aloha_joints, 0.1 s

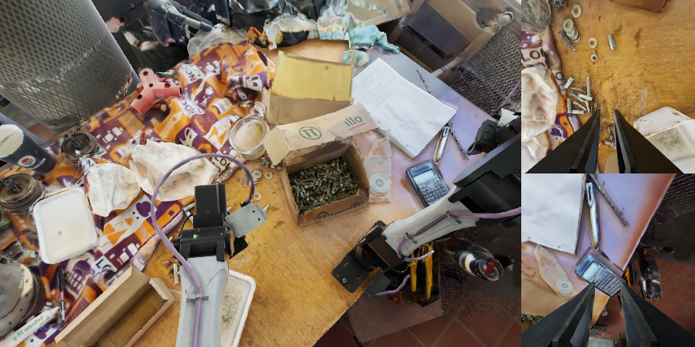R joints -94 108 93 -72 -1 -22, -21 -593 142, 2 -4 -100, -95 -31 0, 33. L joints -39 100 73 -49 5 60, 279 -17 111, 15 -22 -96, -97 14 -18, 18. Camera 146 3 794, 25 -24 -94, -69 -72 0
[-0.684, 1.738, 1.276, -0.850, 0.084, 1.041, 0.20, -1.637, 1.887, 1.616, -1.260, -0.019, -0.377, 0.37]

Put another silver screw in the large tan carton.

[-0.455, 1.698, 1.162, -0.787, 0.139, 1.156, 0.20, -1.637, 1.887, 1.616, -1.260, -0.019, -0.377, 0.38]
